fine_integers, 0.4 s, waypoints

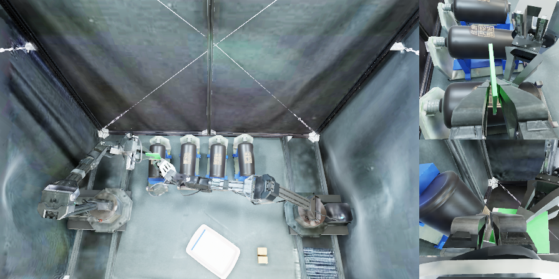R 202 256 143, 49 80 -34, 22 26 94, 0. L 218 262 186, 3 -87 -49, -100 1 -9, 3. Camera -227 -1 1260, 45 0 -89, 2 -100 1
20176,25558,14265,7051,22564,16005,0,21802,26246,18561,15374,-16435,9983,314

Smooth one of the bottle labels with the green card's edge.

20483,25343,13770,7166,22647,15835,0,23676,26459,18872,15550,-16567,9827,0
